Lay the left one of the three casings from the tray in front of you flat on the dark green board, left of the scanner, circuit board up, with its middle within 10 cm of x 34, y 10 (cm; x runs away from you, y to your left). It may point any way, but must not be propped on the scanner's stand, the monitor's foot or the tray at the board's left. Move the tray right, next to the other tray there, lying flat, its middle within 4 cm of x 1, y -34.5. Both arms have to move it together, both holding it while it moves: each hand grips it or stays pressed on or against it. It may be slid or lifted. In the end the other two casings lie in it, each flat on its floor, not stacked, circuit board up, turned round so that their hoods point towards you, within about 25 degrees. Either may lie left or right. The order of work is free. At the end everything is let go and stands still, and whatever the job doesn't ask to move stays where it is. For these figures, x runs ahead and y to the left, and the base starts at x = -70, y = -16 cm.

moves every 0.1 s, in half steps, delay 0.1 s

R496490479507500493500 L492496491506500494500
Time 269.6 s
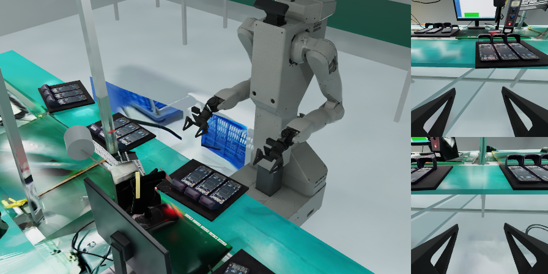C534 R478820733438541433427501568089e589803843 L564810646436533431427501568090e669804765 E500544

R492484457513500487500 L485496484513500487500
R488464433514500486500 L475484474514500486500
R483454428516500485500 L471476470514500486500
R484460429516500485500 L472480471517500486500
R485468436519500485500e275510532 L471480470517500486500e456524426
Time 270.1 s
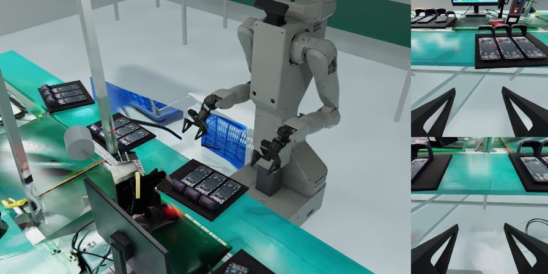C534 R477817722445558440426501568089e580808833 L560810641441548436427501568090e662808756 E500544

R487472455509502492500e285498569 L481486480509500492500e480514447
R489480455519498488500e219480580 L481486477507502490500
R480480450530498482500e184464550 L482496481516500485500
R479472426534498478500e170454502 L476494473520502478500e613458232
R479466409539496474500e195430464 L475484460522502473500e599420206
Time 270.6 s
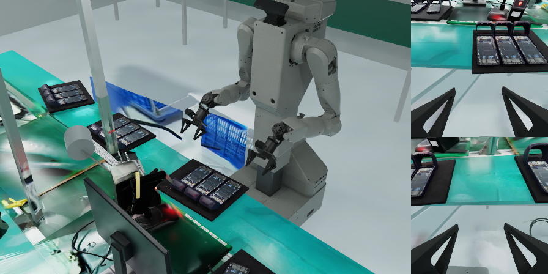C534 R477810711449562441427506569089e557810832 L554807638444557440427498568090e661809739 E500544

R470470406537492475500e234410441 L472486454527502468500e575390207
R469476430536496479500e294400443 L481496463525502468500e572370241
R472486451536500482500e349404448 L495506463519502471500e570362276
R474496470528500489500e395430460 L506520466515500472500e564384313
R471496456519502490500e434442444 L499526456520498472500e528396339
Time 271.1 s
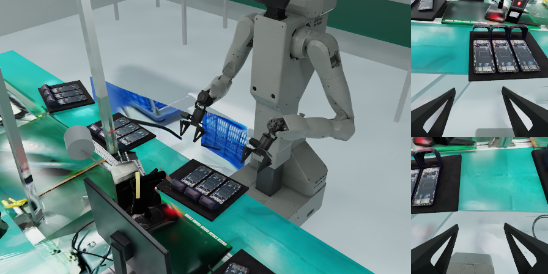C534 R477806699459575449426506567089e529799825 L549801635446565447428496569090e669798712 E500544

R471486436507502490500 L490524446523498472500e491406361
R484480421502502487500 L477504433523498478500e455432388
R498478441499500490500e490478443 L481484443514498486500e460456419
R491484442492502494500 L464486451510498502500e467472437
R491500436487502493500 L455500460510498510500
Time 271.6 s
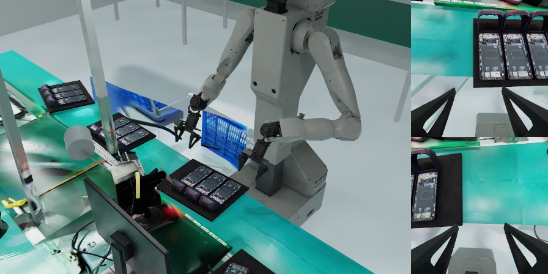C534 R472805686465581453428508568089e519791811 L544804625456579457426495567090e667784688 E500544

R487508426486502491500e461480460 L457508450511496511500
R491500448492502494500e454476475 L472500463507496507500e489472452
R487494446490500498500 L467498471505498514500e501466449
R471496442486504500500 L467502460501500518500
R479508429485504495500 L470506437497494520500
